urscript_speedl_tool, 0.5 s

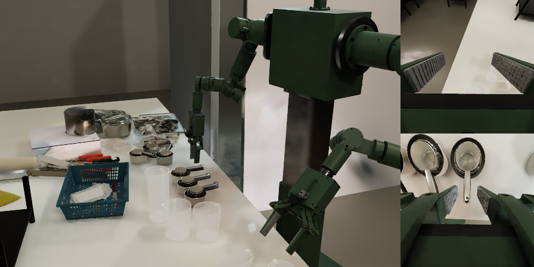R -25 752 1740, -5 100 -1, -36 -1 93, 41. L 187 623 899, -62 68 -40, -53 1 85, 85. Base. Camera 862, 0 34 94, 100 0 0

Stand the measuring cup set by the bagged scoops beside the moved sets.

speedl(in_tool([-0.013, -0.001, -0.050, 0.00, 0.00, 0.00]), a=5) # right
rq_move(128) # right
speedl(in_tool([0.000, 0.000, 0.000, 0.00, 0.00, 0.00]), a=5) # left
rq_move(0) # left
set_base([0.000, 0.000, 0.000])
